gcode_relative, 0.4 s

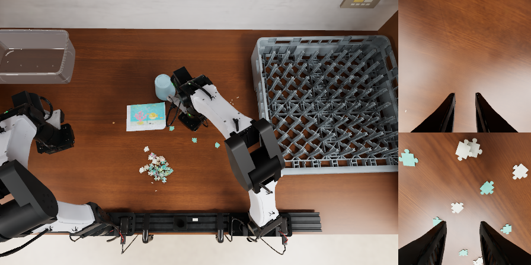R 336 -43 54, 1 0 -100, 74 -67 1, 37. L 245 378 71, 0 1 -100, 35 -94 -1, 23. Camera 32 -45 885, 30 -1 -95, 0 -100 1

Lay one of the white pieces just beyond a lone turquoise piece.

T1 G91 G1 X-6.2 Y-3.7 Z-9.5 A0.0 B-0.1 C0.0 S36.4
T2 G91 G1 X-0.1 Y-0.4 Z0.0 A-0.2 B0.1 C-0.1 S23.4
